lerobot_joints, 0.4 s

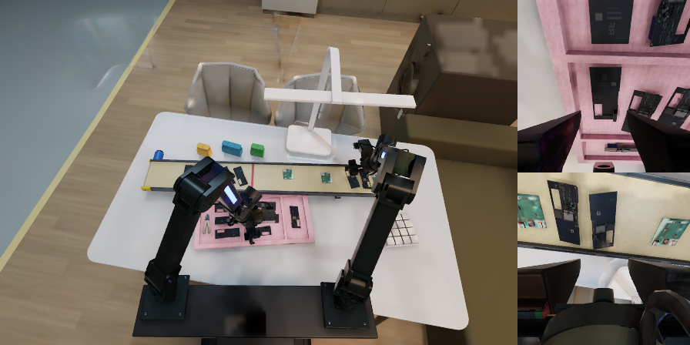R joints -21 132 89 -22 -12 -28, 491 -399 136, 42 7 -91, -17 99 0, 51. L joints -39 130 53 2 13 44, 261 5 48, 4 -34 -94, 99 12 0, 51. Camera -151 -13 1073, 55 2 -84, 4 -100 0
{"right_j1.pos": -21.1, "right_j2.pos": 131.9, "right_j3.pos": 89.3, "right_j4.pos": -22.1, "right_j5.pos": -12.4, "right_j6.pos": -28.2, "right_grip.pos": 61, "left_j1.pos": -39.1, "left_j2.pos": 130.1, "left_j3.pos": 52.7, "left_j4.pos": 2.3, "left_j5.pos": 13.1, "left_j6.pos": 44.4, "left_grip.pos": 61}

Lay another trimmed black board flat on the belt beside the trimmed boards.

{"right_j1.pos": -21.1, "right_j2.pos": 131.9, "right_j3.pos": 89.3, "right_j4.pos": -22.1, "right_j5.pos": -12.4, "right_j6.pos": -28.2, "right_grip.pos": 62, "left_j1.pos": -38.8, "left_j2.pos": 137.4, "left_j3.pos": 54.1, "left_j4.pos": 8.9, "left_j5.pos": 13.0, "left_j6.pos": 44.1, "left_grip.pos": 62}
